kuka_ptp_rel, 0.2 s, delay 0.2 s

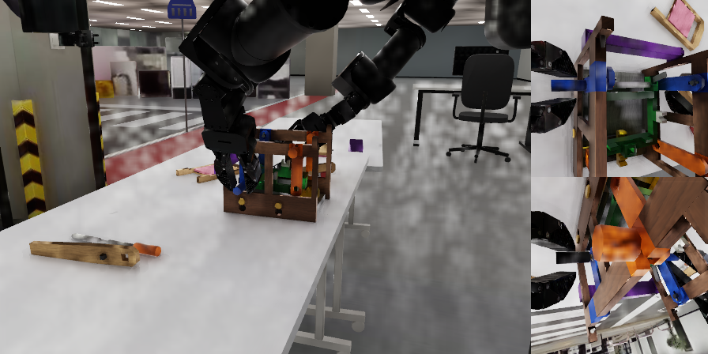R joints -37 -58 87 -99 10 9 -14, 455 -154 73, 70 52 -49, 59 -3 81, 28. L joints -53 37 -78 -87 16 29 -45, 455 54 72, 3 -51 -86, -100 2 -5, 28. Camera 174 842 318, 27 -92 -27, -96 -28 0

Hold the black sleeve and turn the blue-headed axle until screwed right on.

R: PTP_REL {A1 1.31, A2 1.66, A3 0.44, A4 2.91, A5 2.51, A6 -0.02, A7 -5.13}
R: GRIP(0.0)
L: PTP_REL {A1 -1.72, A2 -3.28, A3 -0.44, A4 6.20, A5 0.89, A6 -0.18, A7 -4.76}
L: GRIP(0.0)
